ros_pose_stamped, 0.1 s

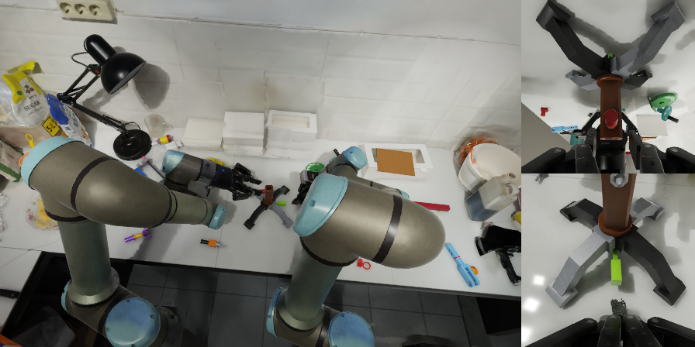R 468 -158 39, -5 50 -87, 100 10 0, 1. L 454 -12 149, 8 -87 -49, 100 9 0, 38. Camera -96 -38 1053, 56 2 -83, 6 -100 2
right_pose: {position: {x: 0.4679, y: -0.1578, z: 0.0391}, orientation: {x: -0.649, y: -0.716, z: -0.173, w: 0.192}}
right_gripper: {position: 0.0006}
left_pose: {position: {x: 0.4540, y: -0.0121, z: 0.1493}, orientation: {x: 0.583, y: 0.638, z: -0.339, w: 0.372}}
left_gripper: {position: 0.0378}

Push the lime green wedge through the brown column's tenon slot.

right_pose: {position: {x: 0.4673, y: -0.1541, z: 0.0379}, orientation: {x: -0.649, y: -0.716, z: -0.173, w: 0.193}}
right_gripper: {position: 0.0000}
left_pose: {position: {x: 0.4539, y: -0.0123, z: 0.1493}, orientation: {x: 0.583, y: 0.638, z: -0.340, w: 0.371}}
left_gripper: {position: 0.0379}
